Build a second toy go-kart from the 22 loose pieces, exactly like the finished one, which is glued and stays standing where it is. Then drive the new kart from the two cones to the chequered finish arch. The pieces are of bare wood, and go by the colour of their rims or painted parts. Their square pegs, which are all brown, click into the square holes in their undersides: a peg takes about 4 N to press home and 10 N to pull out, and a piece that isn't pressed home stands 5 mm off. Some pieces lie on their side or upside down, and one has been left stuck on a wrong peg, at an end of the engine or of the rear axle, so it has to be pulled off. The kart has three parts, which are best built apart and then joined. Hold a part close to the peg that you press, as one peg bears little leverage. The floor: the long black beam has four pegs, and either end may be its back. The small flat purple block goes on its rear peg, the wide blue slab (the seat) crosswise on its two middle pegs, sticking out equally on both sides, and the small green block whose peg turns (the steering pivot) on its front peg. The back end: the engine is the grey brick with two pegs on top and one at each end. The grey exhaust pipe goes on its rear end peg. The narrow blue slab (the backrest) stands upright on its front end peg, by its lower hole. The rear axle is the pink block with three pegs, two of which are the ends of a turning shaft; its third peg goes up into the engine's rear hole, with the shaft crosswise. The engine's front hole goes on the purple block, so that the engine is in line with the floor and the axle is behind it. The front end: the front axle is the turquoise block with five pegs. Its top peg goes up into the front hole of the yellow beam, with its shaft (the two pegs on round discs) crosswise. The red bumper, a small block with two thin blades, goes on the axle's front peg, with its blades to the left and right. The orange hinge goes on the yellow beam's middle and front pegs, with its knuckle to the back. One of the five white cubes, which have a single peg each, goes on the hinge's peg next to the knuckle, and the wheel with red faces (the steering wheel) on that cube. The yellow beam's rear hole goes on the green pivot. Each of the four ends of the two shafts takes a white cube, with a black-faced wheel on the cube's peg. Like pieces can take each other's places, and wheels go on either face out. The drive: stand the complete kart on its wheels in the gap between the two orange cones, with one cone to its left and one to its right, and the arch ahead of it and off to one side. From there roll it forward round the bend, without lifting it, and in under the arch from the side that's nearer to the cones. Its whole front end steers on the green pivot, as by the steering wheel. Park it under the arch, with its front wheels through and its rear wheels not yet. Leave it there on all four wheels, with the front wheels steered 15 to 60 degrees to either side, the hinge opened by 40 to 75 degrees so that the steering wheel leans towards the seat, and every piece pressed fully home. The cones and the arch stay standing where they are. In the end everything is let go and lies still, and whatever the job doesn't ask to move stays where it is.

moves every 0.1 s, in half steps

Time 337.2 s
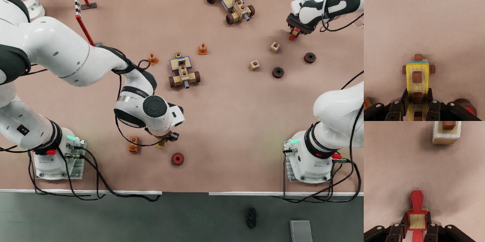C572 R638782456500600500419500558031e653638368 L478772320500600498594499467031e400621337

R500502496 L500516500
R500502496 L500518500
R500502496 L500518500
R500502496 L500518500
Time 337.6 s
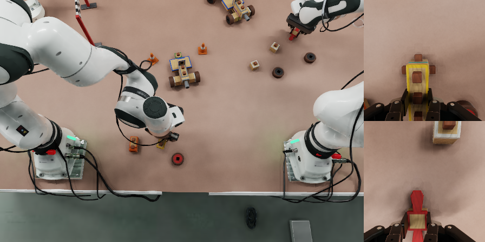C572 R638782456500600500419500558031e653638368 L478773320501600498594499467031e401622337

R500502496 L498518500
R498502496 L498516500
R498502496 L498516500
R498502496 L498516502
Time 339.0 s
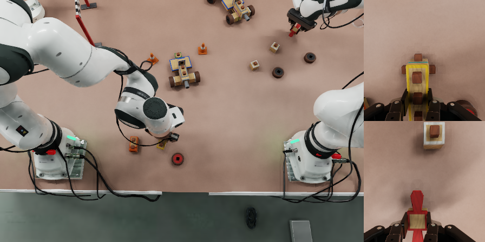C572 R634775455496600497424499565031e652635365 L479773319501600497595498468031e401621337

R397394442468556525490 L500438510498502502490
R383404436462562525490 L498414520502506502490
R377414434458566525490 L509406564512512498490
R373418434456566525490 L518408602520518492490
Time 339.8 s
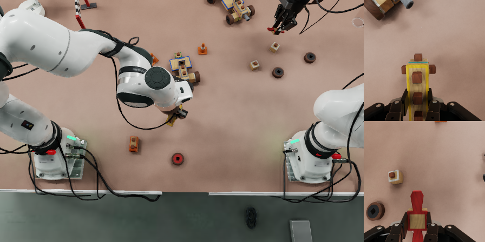C572 R601756439465588469480525595031e647631361 L490755343510599505588493454031e392617332

R361414441440556515490 L551448661524532490490
R359414443438554515490 L559450655522532488490
R359414445436552513490 L565452649520534488490
R357416449434552513490 L569458647518534490490
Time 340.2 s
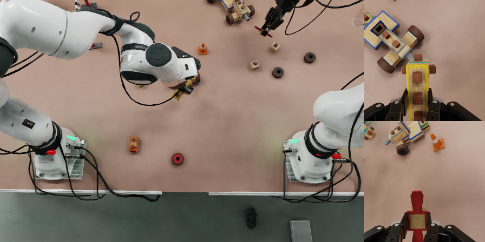C572 R583747431451576456507553584031e644631363 L498747368518597516581495441031e391618337

R357416449432548511490 L569462645518532490490
R357414449430546511490 L571462641518532490490
R359416451428540509490 L566466629516530492490
R363416450428536509490 L562466617516528494490
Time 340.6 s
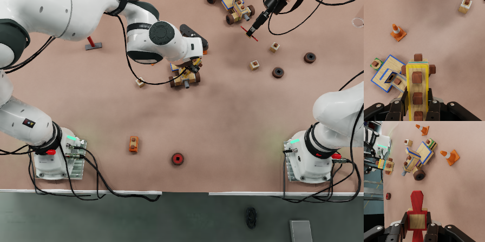C572 R565739423439559447526578557031e643633366 L507742389525594523572498430031e393621346

R373422454436528509490 L554470597512522494490
R381428454444524509490 L547472581510516496490
R397446456462516511490e482504508 L537476559506512498490
R411460456476508510490 L529476545504510498490
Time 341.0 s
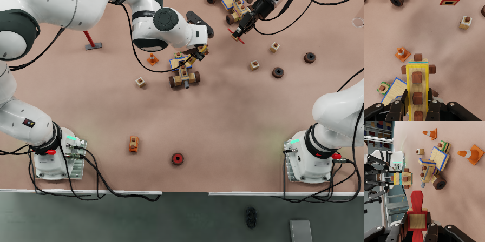C572 R551735416433545441532589531031e641636369 L513739401529592525568499426031e395625352

R433470461486504510490 L521480528502508500490
R447474469494504510490 L510484516502506502490
R462474481496504510490 L504486510502506502490
R472470489498504510490 L502486506502506502490
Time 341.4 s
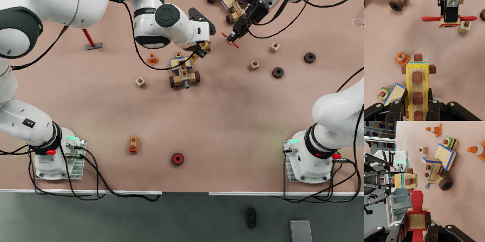C572 R546736412433542439532591528031e639637370 L515739403530592525567498426031e396626354

R476468492500504510490 L500486506502506502490
R476466494500504510490 L500486506502504502490
R476466494500504510490 L500488504
R476466494500504510490 L498490500
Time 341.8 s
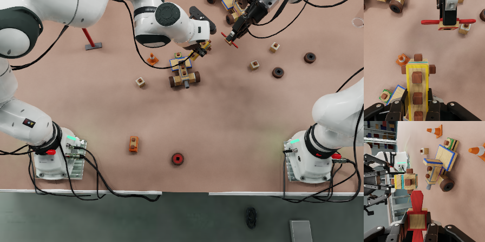C572 R544735413431541440531591526031e639637370 L515738404530592525566500424031e396626354

R482470492500502508490 L498494496
R490478492 L498496496
R500484494 L498498496
R506490496 L498498498
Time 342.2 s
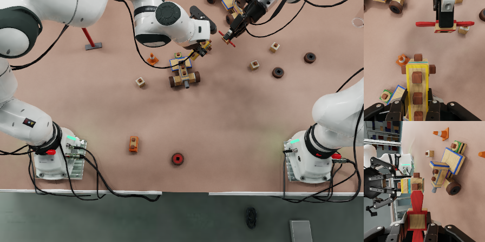C572 R542733412430539440529592526031e639636369 L515737404530592525565500424031e396626354

R508494496 L498498498
R506496496
R502498496
hold
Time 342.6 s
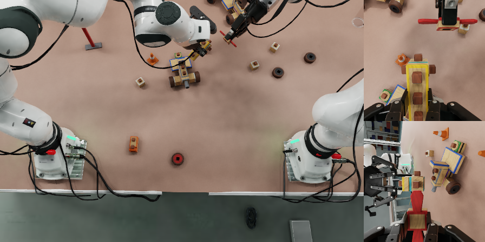C572 R543732412430540441529592527031e639635368 L515737404530592525565499424031e396626354

hold
hold
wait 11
R482500510
R466502519502500498490
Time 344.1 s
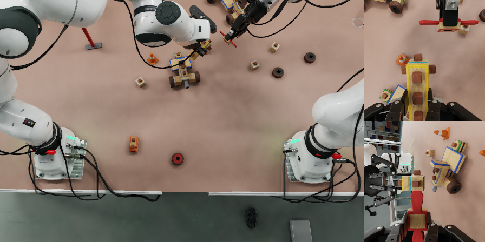C572 R542732411430540441529592527031e639635368 L515737404529592525565500424031e396626353

R454502525
R450506527500500494490
R454508527500502494490
R468512525498502494490
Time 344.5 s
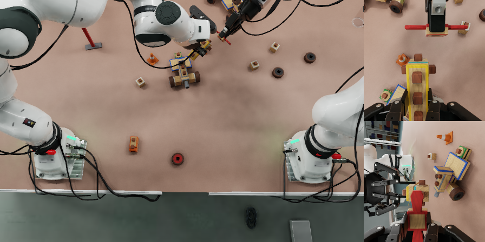C572 R536730413430540441529591528031e637636370 L515737404529592525565500424031e396626353

R476514522500502494490
R482516522500502494490
R482518522500502492490
R480518520500502492490
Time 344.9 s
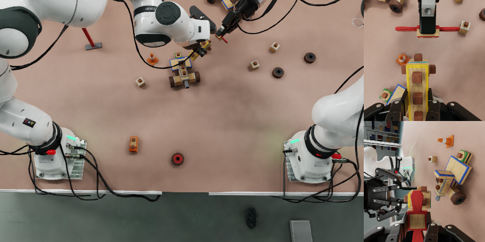C572 R533730415430540441529592528031e636638371 L515737404529592525565500424031e396626353

R480518520500502492490
R482520518500500492490
R488520516500500492490
R492520514500500492490
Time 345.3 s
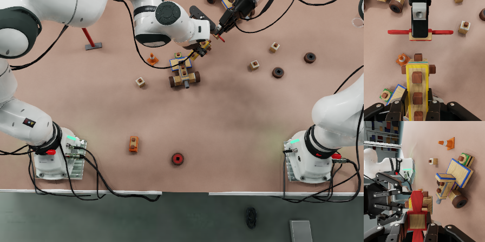C572 R531730416430540441529592528031e635639372 L515737404529592525565500424031e396626353

R498522514500500492490
R500522512502500492490
R502522512502500492490
R502522510502500492490
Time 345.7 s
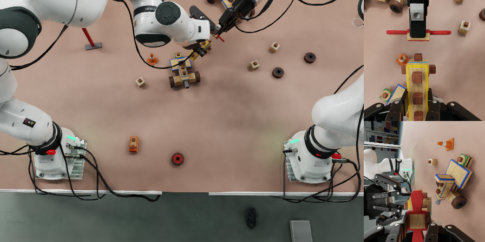C572 R531730417430541441530591528031e635639373 L515737404529592525565500424031e396626353

R502518508500500492490
R500512506
R500506504
hold
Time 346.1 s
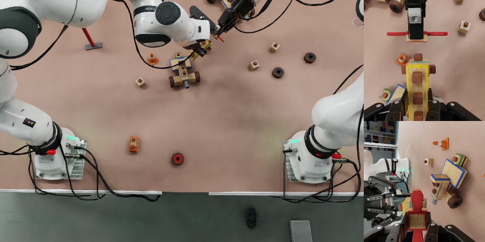C572 R531732418431543441532590528031e634640374 L515737404529592525565500424031e396626353

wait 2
R498498494
R496498490
R492500488
R490502486
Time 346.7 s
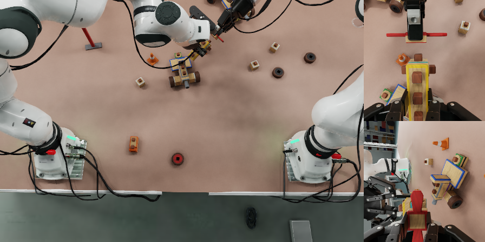C572 R530732417432543441533590528031e634640374 L515737404529592525565500424031e396626353

R490504486
R492504486
R494504486
R496504486
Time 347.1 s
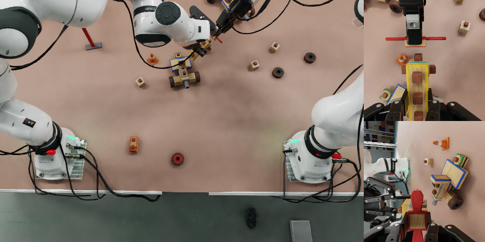C572 R529733417432543441533590528031e633640374 L515737404529592525565500424031e396626353

R496504488
R498502488
R496502490
R496500490
R496500490
R496500490
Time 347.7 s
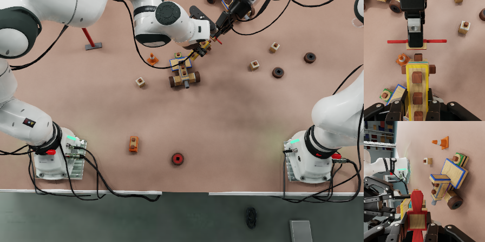C572 R528734416432544441533590528031e633640374 L515737404529592525565500424031e396626353

R496498492
R496496494
R498494496
R500494498
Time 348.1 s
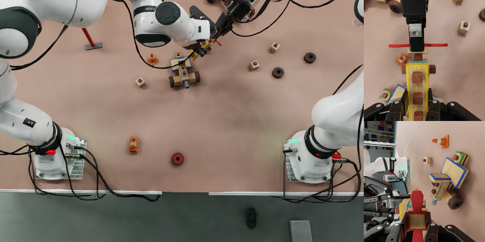C572 R528734415432544441533590528031e633640374 L515737404529592525565500424031e396626353

R500494500
R500494500
R500494500
R502496498
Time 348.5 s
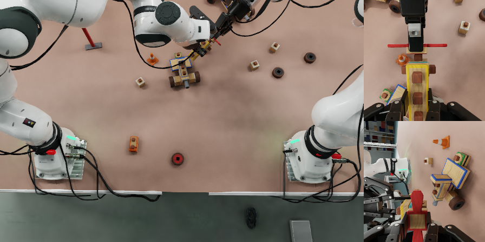C572 R527734415432543441533590527031e633640374 L515737404529592525565500424031e396626353

hold
R502498498
R500500498
hold
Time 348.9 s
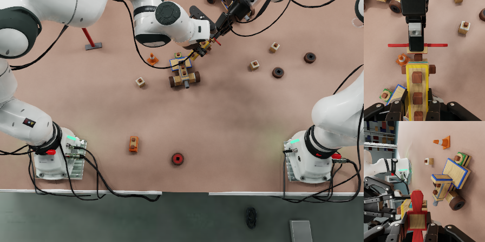C572 R528734415431542441533591527031e633640374 L515737404529592525565500424031e396626353

hold
R500500498
R498500498
hold
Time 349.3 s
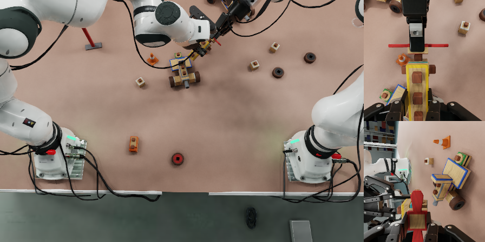C572 R528734414431543441533590528031e633640373 L515737404529592525565500424031e396626353

R498502498
R498502498
R496502498
R496502498
R496502498
R496502498
R496502498
R496502498
R496504498
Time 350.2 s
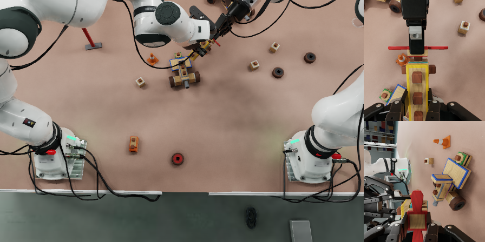C572 R527734414431543441533590528031e633640373 L515737404529592525565500424031e396626353

R496504498
R498502498
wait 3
R496504494 L504494504
R492506490500498500490 L506490508502500498490
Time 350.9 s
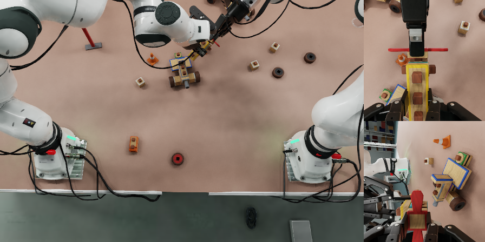C572 R526735413431543441533590528031e633640373 L515737404529592525565500424031e396626353

R488508484 L510484512
R486508480 L514480514504500496490
R486508480498496500490 L514478516
R486508478 L518474518504500496490
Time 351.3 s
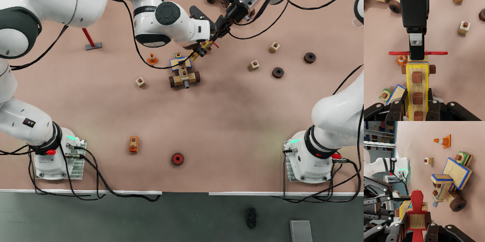C572 R525735413432543441533590528031e632640373 L515737404530592525565500424031e396626353

R484508476 L520470522504500494490
R486508476 L520470522504500494490
R484508474 L522468524506500494490
R481510472496496502490 L524464526506500494490
R481510472496496502490 L524464526506500494490
R481510472496496500490 L524464526506500494490
R481510472496496500490 L524464526506500492490
R481510472496496500490 L524464526506500492490
R481510472496496500490 L524464526506500492490
R481510472496496500490 L524464526506500492490
R481510472496496500490 L524464526506500492490
R481510472496496500490 L524464526506500492490
R486506478 L518474520504500496490
R490504486498498500490 L512482514
R490504486 L512482514
R494502492 L506490508502500498490
R496500496 L502494504502500500490
R498500500500500500490 L500500502
R498498500 L498500500500500502490
R502498504 L496506496
R504496508 L492510494
R504496508 L490512492498500504490
R506494510 L488514490
R506494512 L488516488
R506494512 L488516488
R506494512 L488516488
R506494512 L488516488
R506494512 L488516488
R506494512 L488516488
R506494512 L488516488
R506494512 L488516488
R506494512 L488516488
R506494512 L488516488
R506494512 L488516488
R502496506 L494508494
R498500500 L500498500500500500490
R498500500500500500514
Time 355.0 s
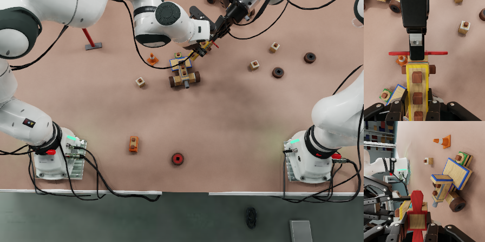C572 R525735413431543441533590528031e632640373 L515737404529592525565500424031e396626353

R500500500500500500514
R500500500500500500514
R500500500500500500509
R500500496 L502494504
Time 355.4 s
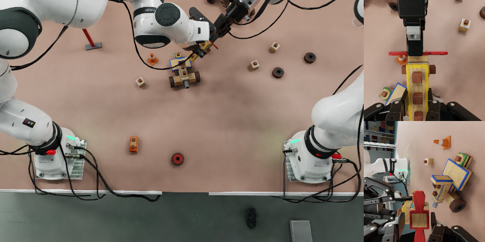C572 R525735413431543442533590529045e632640373 L514738403529592525565500424031e396626353

R500502496 L504492506
R500502494 L504492506
R500502494 L504492506
R500502494 L504494504
R500502494 L504496504
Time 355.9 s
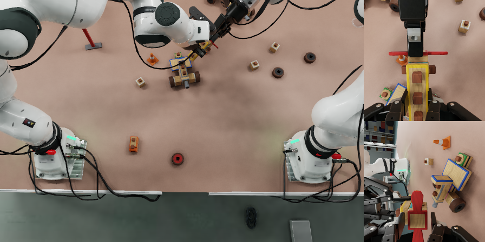C572 R525735413431543442533590529045e632640373 L514737403529592525565500424031e396625353

R500502494 L504498504
R500502496 L504500502
R498500498
R510492510
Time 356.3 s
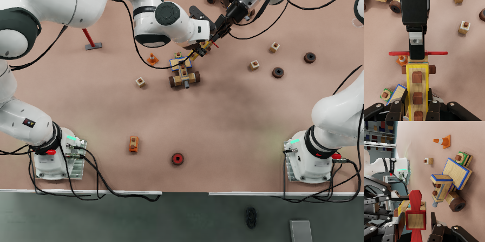C572 R525735413431543442533590528045e633640373 L514737404529592525566500424031e396625353

R522484520
R547476533502498498500
R569468545502498496500
R603486532512494482540
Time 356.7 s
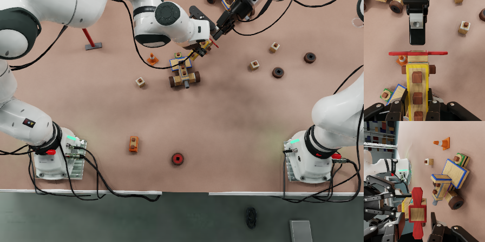C572 R531733416431544442533590529045e634638372 L514737404529592525566500424031e396625353

R626508516521492466540
R644530491529490451540
R653542469535488441528
R659550457537488435515
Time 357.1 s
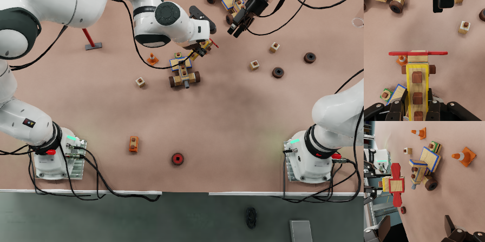C572 R550737417444563446547578542086e634631364 L514737404529592525566500424031e396625353

R663554455541490433500
R665554457541490431500
R669552459541490433500
R669550463539490433500
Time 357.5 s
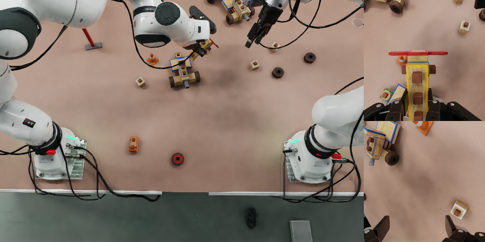C572 R573746410471586457564551558087e629621348 L514737404529592525566500424031e396625353

R667548465539490433500
R659546467537490437500
R650542471535488441500
R630540476531490449500
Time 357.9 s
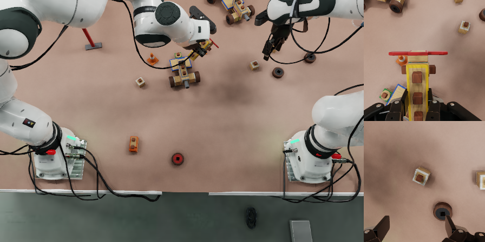C572 R597755405502596471571519568087e625616336 L515737404529592525566500424031e396626353

R612538480527492458500
R580540487519494472500
R554544493514496482500
R532538503510498490500
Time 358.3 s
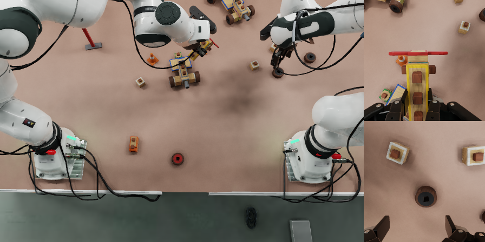C572 R609762400516596479570503571087e623616332 L515737404529592525566500425031e396626353

R518532510508498494500
R506520516
R500514518
R498508520
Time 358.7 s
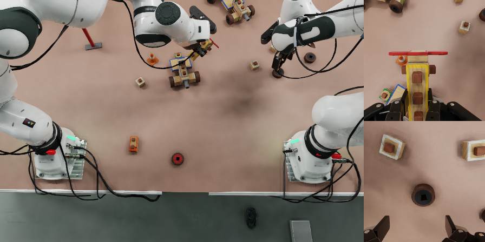C572 R610764399518596481570501571087e624616332 L515737404529592525566500425031e396626353

R498508520
R498506520
R498506520
R496506518
